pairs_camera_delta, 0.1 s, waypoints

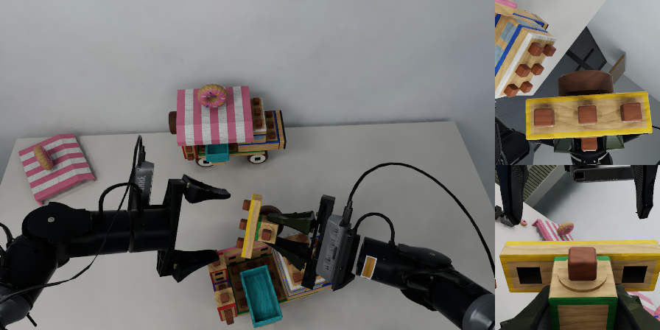R 40 100 579, -93 -24 29, 17 -96 -24, 31. L -49 91 564, 87 2 49, 19 -94 -30, 98. Camera 800, 0 -54 -84

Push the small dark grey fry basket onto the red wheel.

R: position x=+0 y=+0 z=+1 rotation rx=+0.4 ry=+0.2 rz=-0.4 grip=-31 | L: position x=-24 y=+3 z=-11 rotation rx=+7.6 ry=-5.1 rz=+2.6 grip=+1
